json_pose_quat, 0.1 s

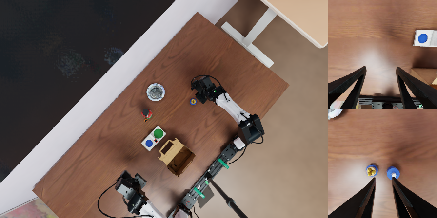R 375 -340 90, 29 2 -96, -1 -100 -2, 35. L 328 284 183, 25 1 -97, -1 -100 -1, 61. Camera 358 -5 1345, 10 -9 -99, -75 -66 -1
{"right": {"position": [0.375, -0.340, 0.090], "rotation": [0.010, -0.989, 0.007, -0.145], "gripper": 0.035}, "left": {"position": [0.328, 0.284, 0.183], "rotation": [0.006, -0.992, 0.006, -0.125], "gripper": 0.061}}

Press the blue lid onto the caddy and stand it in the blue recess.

{"right": {"position": [0.362, -0.360, 0.086], "rotation": [-0.015, -0.979, 0.109, -0.173]}}
